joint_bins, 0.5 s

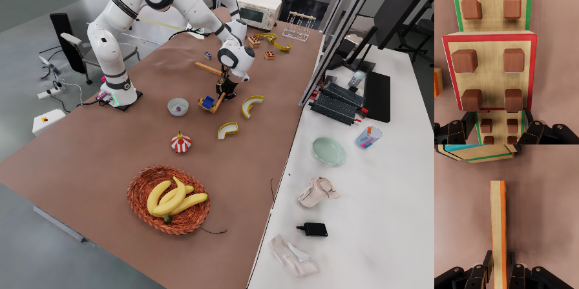R joints 55 46 -34 -96 33 113 -88, 511 -247 21, -32 -3 -95, 94 9 -32, 26. L joints -58 46 9 -95 -31 150 -119, 472 -28 14, 2 -26 -96, 100 8 0, 64. Camera 851 -1151 851, -20 55 -81, 90 43 7

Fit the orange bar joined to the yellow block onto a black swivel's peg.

128 128 128 128 127 128 129 0 128 128 128 128 128 128 128 68
